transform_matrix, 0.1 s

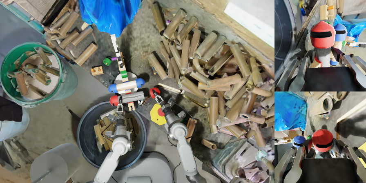R 604 -121 99, 75 41 -52, -36 -41 -84, 68. L 562 92 129, 86 -3 -50, 50 11 86, 52. Camera 518 -3 1321, 8 0 -100, -2 -100 0
right matrix: 0.552 -0.365 0.750 0.604 -0.819 -0.406 0.405 -0.121 0.157 -0.838 -0.523 0.099; gripper: 0.068
left matrix: -0.031 0.503 0.864 0.562 0.994 0.106 -0.026 0.092 -0.105 0.858 -0.503 0.129; gripper: 0.052

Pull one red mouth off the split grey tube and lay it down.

right matrix: 0.544 -0.306 0.782 0.603 -0.778 -0.533 0.333 -0.135 0.315 -0.789 -0.528 0.094; gripper: 0.027
left matrix: -0.030 0.503 0.864 0.562 0.994 0.105 -0.027 0.092 -0.104 0.858 -0.504 0.129; gripper: 0.010
